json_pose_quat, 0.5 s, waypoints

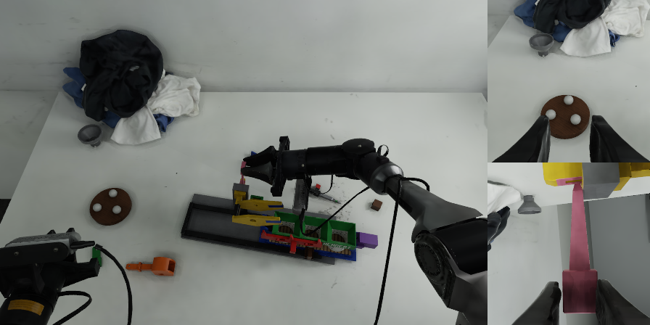R 426 12 172, 16 93 -33, -98 19 5, 19. L 235 317 255, 91 12 -40, 12 -99 -3, 23. Camera 18 25 774, 57 0 -82, 0 -100 0
{"right": {"position": [0.426, 0.012, 0.172], "rotation": [0.433, -0.508, 0.637, 0.384], "gripper": 0.019}, "left": {"position": [0.235, 0.317, 0.255], "rotation": [0.045, -0.836, -0.041, -0.545], "gripper": 0.023}}

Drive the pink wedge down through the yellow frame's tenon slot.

{"right": {"position": [0.427, 0.012, 0.164], "rotation": [0.433, -0.508, 0.637, 0.385], "gripper": 0.007}, "left": {"rotation": [0.046, -0.836, -0.040, -0.545], "gripper": 0.024}}
